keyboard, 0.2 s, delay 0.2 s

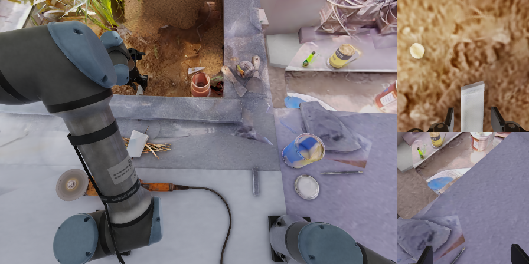R 618 335 126, 34 88 34, 69 2 -73, 88. L -313 844 585, 5 100 1, 99 -5 -11, 46. Camera 767, -1 93 37, 100 1 0

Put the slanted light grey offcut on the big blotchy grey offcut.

-
